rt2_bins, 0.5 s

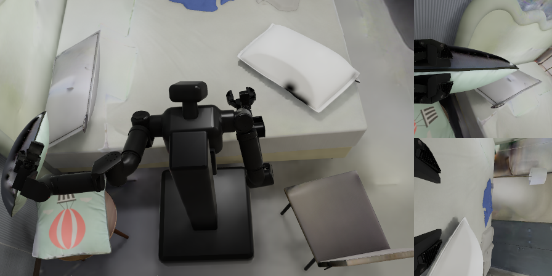R 381 -234 215, 96 13 -24, 14 -99 2, 82. L -131 704 548, 68 36 -64, -14 -79 -60, 13. Camera -817 -131 1953, 46 4 -89, -3 -100 -6

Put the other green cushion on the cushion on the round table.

0 128 128 128 128 128 128 0 99 139 84 129 128 177 255
